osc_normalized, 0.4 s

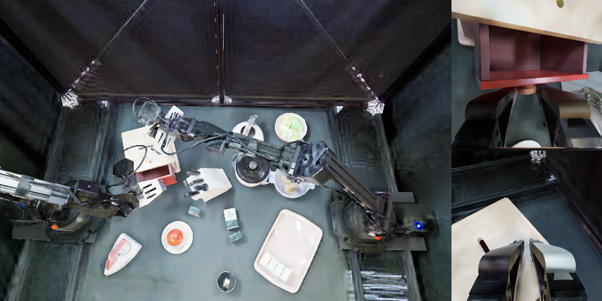R 247 225 125, 27 74 -62, 94 -33 1, 6. L 74 192 56, 46 -31 -83, 28 -84 47, 20. Camera -140 -26 922, 38 1 -93, 3 -100 0

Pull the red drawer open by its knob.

[-0.005, -0.002, 0.006, 0.006, 0.005, 0.008, 0.84, -0.101, -0.034, 0.001, 0.000, 0.000, 0.000, 0.76]
